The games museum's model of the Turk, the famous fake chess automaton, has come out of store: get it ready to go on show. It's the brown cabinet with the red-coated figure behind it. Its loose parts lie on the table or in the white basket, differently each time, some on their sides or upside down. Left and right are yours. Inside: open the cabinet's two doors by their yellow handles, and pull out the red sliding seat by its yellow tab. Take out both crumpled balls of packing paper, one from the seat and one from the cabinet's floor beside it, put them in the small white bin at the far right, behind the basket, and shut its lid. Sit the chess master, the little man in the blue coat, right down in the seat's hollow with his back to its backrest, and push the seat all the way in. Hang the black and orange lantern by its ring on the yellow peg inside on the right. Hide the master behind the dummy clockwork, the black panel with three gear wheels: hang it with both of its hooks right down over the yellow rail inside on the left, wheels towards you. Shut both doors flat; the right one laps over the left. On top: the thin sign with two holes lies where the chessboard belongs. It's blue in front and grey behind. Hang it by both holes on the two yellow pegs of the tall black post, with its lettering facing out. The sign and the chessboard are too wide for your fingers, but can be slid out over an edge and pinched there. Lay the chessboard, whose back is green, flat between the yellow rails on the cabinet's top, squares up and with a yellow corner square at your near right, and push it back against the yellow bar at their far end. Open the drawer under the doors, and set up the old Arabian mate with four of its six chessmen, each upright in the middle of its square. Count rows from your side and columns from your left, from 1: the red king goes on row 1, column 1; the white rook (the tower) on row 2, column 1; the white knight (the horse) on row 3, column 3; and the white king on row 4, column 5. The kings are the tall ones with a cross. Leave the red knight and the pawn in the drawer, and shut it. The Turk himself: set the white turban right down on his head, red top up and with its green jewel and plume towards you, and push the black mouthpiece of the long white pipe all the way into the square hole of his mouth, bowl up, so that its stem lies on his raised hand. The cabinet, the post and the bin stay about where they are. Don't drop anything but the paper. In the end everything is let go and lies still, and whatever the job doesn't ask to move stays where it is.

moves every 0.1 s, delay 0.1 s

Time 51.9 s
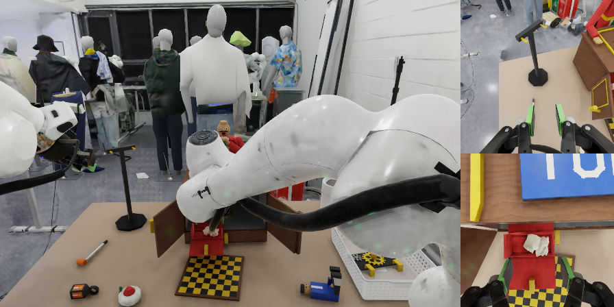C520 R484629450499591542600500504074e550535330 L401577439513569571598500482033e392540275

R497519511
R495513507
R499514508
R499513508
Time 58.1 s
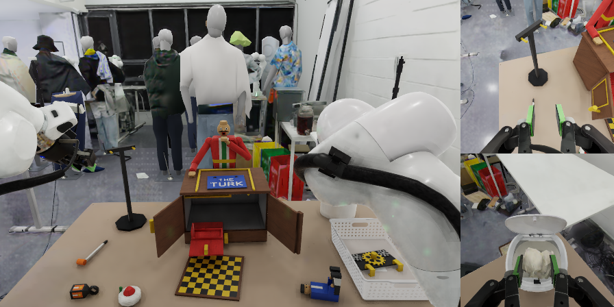C520 R606609506541557571587499450043e555538358 L401577439513569571598500482033e392540275

R503513511
R502510508
R501504504
R499502502
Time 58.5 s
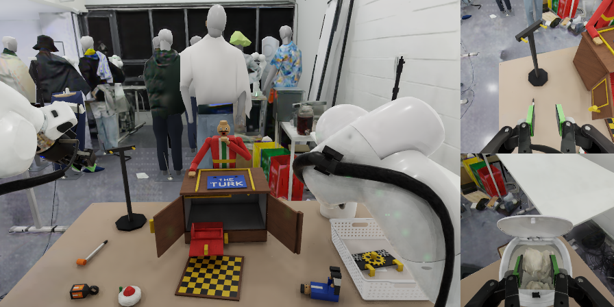C520 R608614510541557571587499450043e556541364 L401577439513569571598500482033e392540275

R498501501501501501540
R498501501501501501540
R498501501500500500540
R500500501500500500533
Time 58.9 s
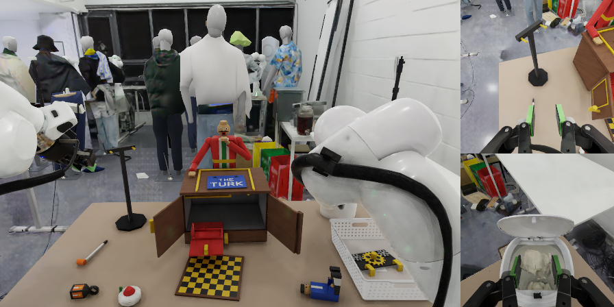C520 R607615510541557571586500450059e556542364 L401577439513569571598500482033e392540275

R501500500500500500524
R500500500500500500515
R499500500500500500507
hold
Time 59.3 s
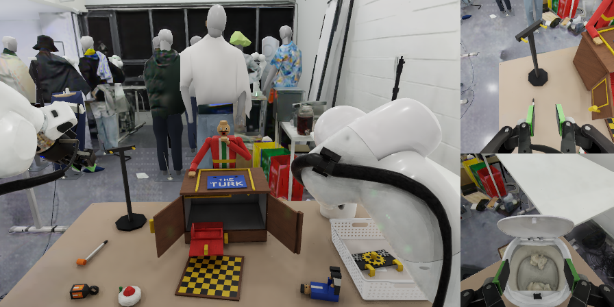C520 R608615510542557571586500450083e556541364 L401577439513569571598500482033e392540275

hold
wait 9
R493478501498497503500
R487455501495495505500
R490440504493495507469
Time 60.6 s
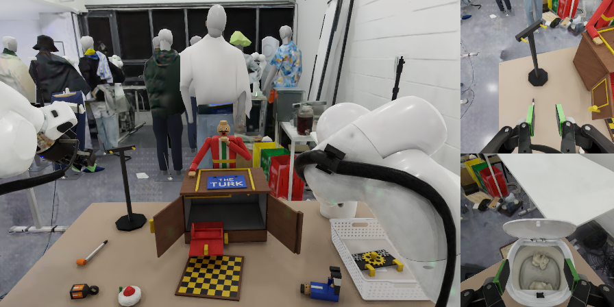C520 R606609511539558571588501452083e559539363 L401577439513569571598500482033e392540275

R496444507493496507469
R510456519492502505460
R521462527490507504460
R527485529487506504460
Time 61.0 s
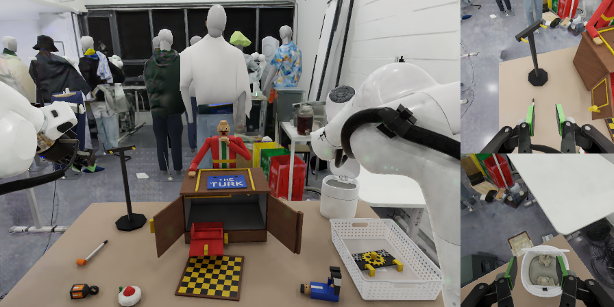C520 R608587515532569565587504452057e575530359 L401577439513569571598500482033e392540275

R520509526485503505460
R512515516490501504460
R505517511496499502466
R498526503497498503475
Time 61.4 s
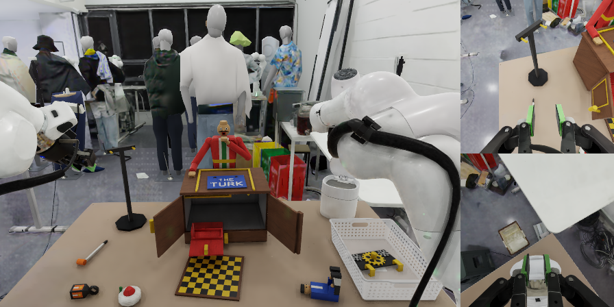C520 R616589523532580550585500447020e576538373 L401577439513569571598500482033e392540275

R500533498498499502485
R498526496500499500494
R486517484
R484512475
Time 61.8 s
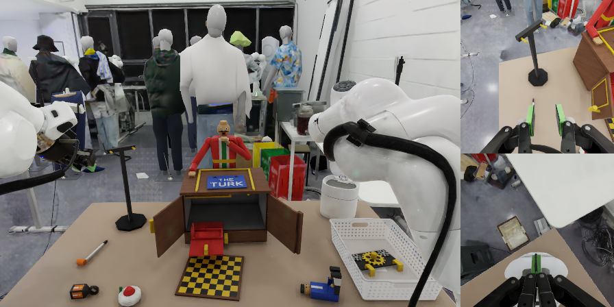C520 R615600522530582549585499448000e575538373 L401577439513569571598500482033e392540275

R484512473
R485517475
R489523480
R490525483
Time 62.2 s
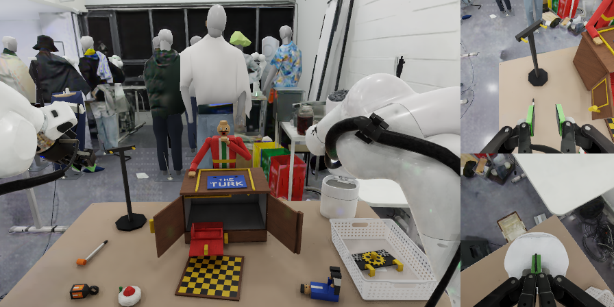C520 R609606511530582549585499448000e572534365 L401577439513569571598500482033e392540275

R493525487
R494523491
R497518495
R498513498
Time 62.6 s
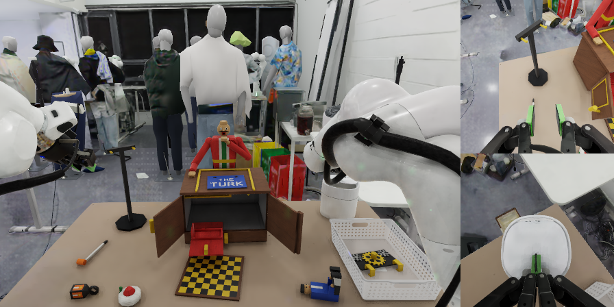C520 R606616506530582549585499448000e570534363 L401577439513569571598500482033e392540275

R498506500
R499502501
R494488493
R489475484
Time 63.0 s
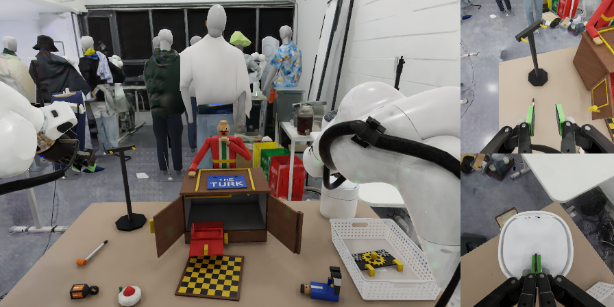C520 R605618505531582549585499448000e569533362 L401577439513569571598500482033e392540275

R485468477
R488470477
R495484487
R497496495
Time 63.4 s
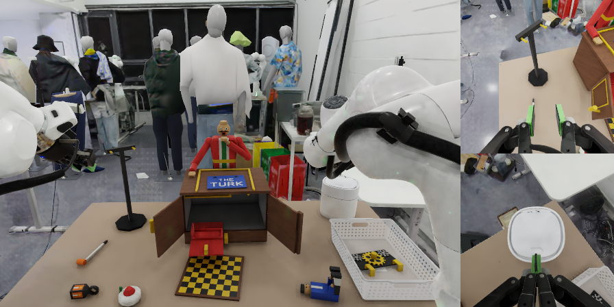C520 R600606498530582549585500448000e571528353 L401577439513569571598500482033e392540275

R501502500
hold
hold
hold
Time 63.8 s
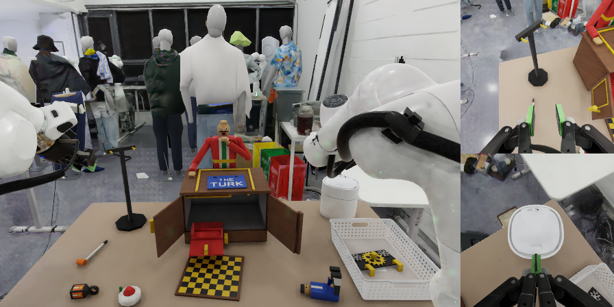C520 R600606497530582549585500448000e571528351 L401577439513569571598500482033e392540275

hold
R490508480498509505500
R481516459496519509500
R473518446495521510519
R475515449496520509519
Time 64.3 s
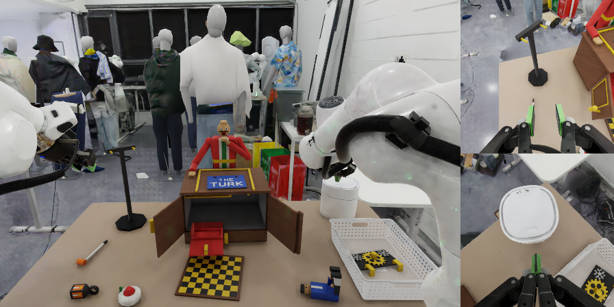C520 R593611484531587539572506431002e568527344 L401577439513569571598500482033e392540275

R478516449496519510538
R478515449496519510529
R477514448496518509535
R477514447495518509526
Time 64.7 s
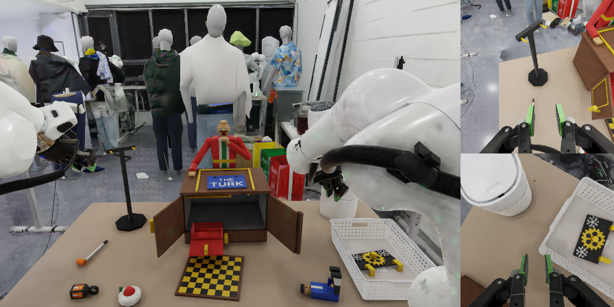C520 R585618465527592527551510415033e561528333 L401577439513569571598500482033e392540275

R478514447496518509524
R479513447496517509516
R480512446496517509507
R479511446496517509500
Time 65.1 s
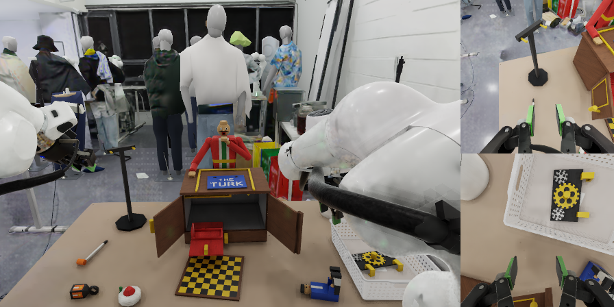C520 R575624441519597513521508403062e555532316 L401577439513569571598500482033e392540275

R479510447496516509500
R478511446496516509500
R476511447496517509500
R475510448497516508500
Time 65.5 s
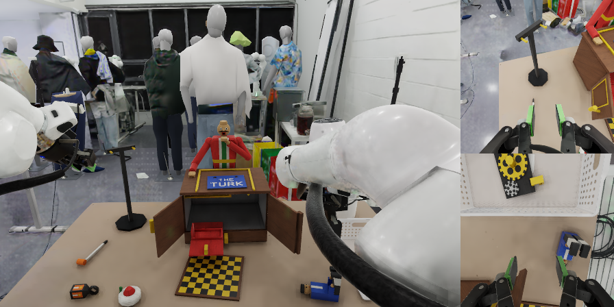C520 R567628421510599504498504400062e554537302 L401577439513569571598500482033e392540275

R480517462498511506500
R488524476499507504500
R494524489499504503500
R495517492499503502500
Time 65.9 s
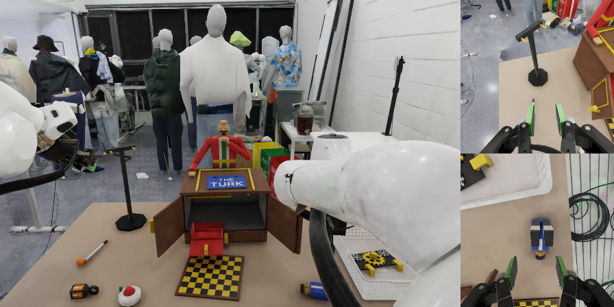C520 R560636407503600501483501401062e555541290 L401577439513569571598500482033e392540275

R495507495
R498503498
hold
hold
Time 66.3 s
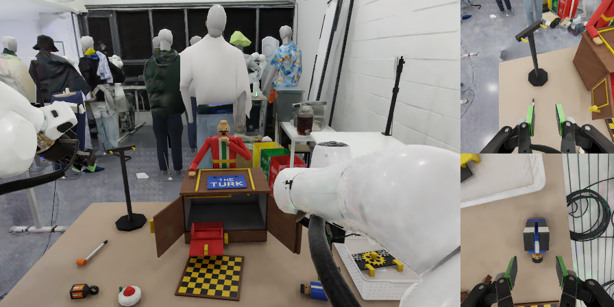C520 R559639406502600500481501402062e555541290 L401577439513569571598500482033e392540275

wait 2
R499515499
R499530499500500502500
R500532501
R501524502
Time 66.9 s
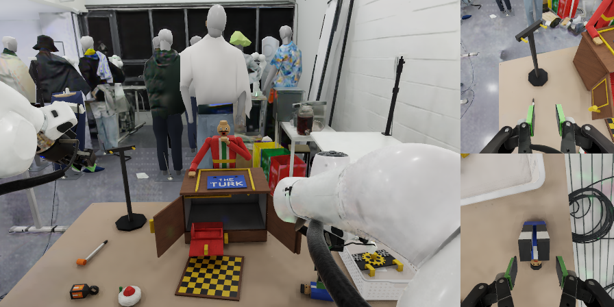C520 R559648405500600500481500402062e556539293 L401577439513569571598500482033e392540275

R499519501
R499518500
R500513501
R500505501
